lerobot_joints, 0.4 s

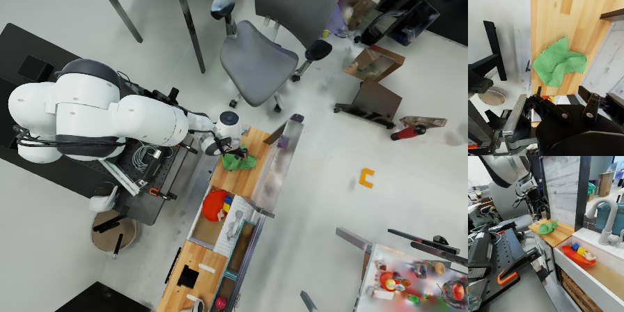R joints 19 40 4 -114 -45 151 141, 550 204 132, 16 -25 -96, 97 22 11, 86. Camera 614 91 1151, -6 12 -99, 90 44 0
{"j1.pos": 18.9, "j2.pos": 40.4, "j3.pos": 3.9, "j4.pos": -114.4, "j5.pos": -44.6, "j6.pos": 151.0, "j7.pos": 140.7, "grip.pos": 100}

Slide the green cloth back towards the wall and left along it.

{"j1.pos": 19.9, "j2.pos": 43.6, "j3.pos": 2.6, "j4.pos": -111.4, "j5.pos": -45.7, "j6.pos": 152.0, "j7.pos": 142.0, "grip.pos": 100}
